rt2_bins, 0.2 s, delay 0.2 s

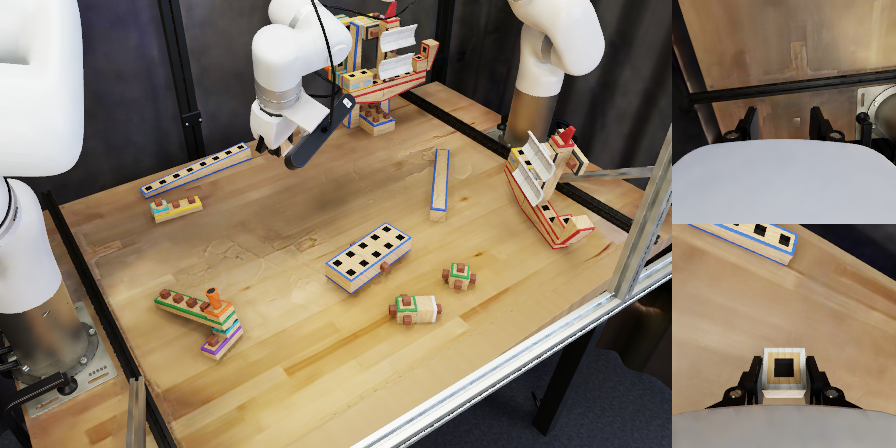R 164 37 117, 43 -21 -88, 27 -90 35, 31. L 225 432 200, 1 0 -100, -99 13 -1, 49. Camera -679 499 700, 63 -45 -64, -58 -82 0

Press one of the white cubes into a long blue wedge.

0 165 155 122 150 106 116 255 128 128 128 128 128 128 112
